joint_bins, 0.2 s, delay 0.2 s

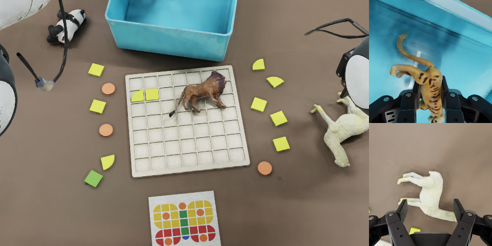R joints 3 -7 12 -141 3 134 70, 445 -275 79, 0 0 -100, -81 -58 0, 74. L joints -21 48 -10 -68 11 130 -135, 760 99 39, 23 -7 -97, 94 29 20, 28. Camera -2 1 860, 46 3 -89, 7 -100 0

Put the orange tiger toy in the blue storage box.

128 128 128 128 128 128 128 216 128 128 128 129 127 127 128 0
